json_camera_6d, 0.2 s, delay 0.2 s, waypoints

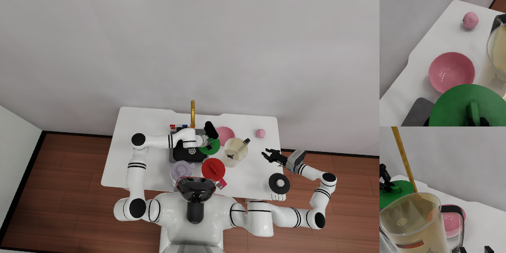R 437 147 1148, -57 -31 76, 77 -52 37, 28. L 115 95 1173, 35 11 93, 46 85 -27, 12. Camera 1345, 0 -42 -91
{"right": {"position": [0.437, 0.147, 1.148], "rotation": [-0.281, -0.794, -0.540, 0.769, -0.522, 0.368], "gripper": 0.028}, "left": {"position": [0.115, 0.095, 1.173], "rotation": [0.816, -0.522, -0.248, 0.459, 0.846, -0.270], "gripper": 0.012}}

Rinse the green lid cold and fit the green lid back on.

{"right": {"position": [0.437, 0.148, 1.149], "rotation": [-0.282, -0.794, -0.538, 0.770, -0.522, 0.367], "gripper": 0.030}, "left": {"position": [0.132, 0.091, 1.145], "rotation": [0.834, -0.494, -0.246, 0.424, 0.859, -0.287], "gripper": 0.000}}
